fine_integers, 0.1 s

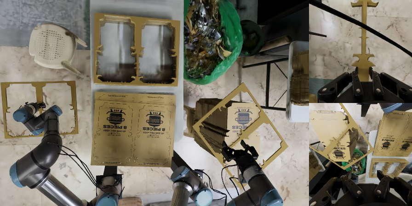R 374 -318 1181, 50 1 -87, -1 100 1, 88. L 517 783 434, 18 0 -98, -5 100 -1, 40. Camera 604 196 2089, -5 -16 -99, 0 -99 16
37432,-31844,118081,-122,26193,135,8758,51658,78256,43418,-723,29628,-111,4023

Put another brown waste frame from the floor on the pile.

37433,-31843,118084,-123,26192,135,8760,51964,77409,56633,2124,29501,-491,0
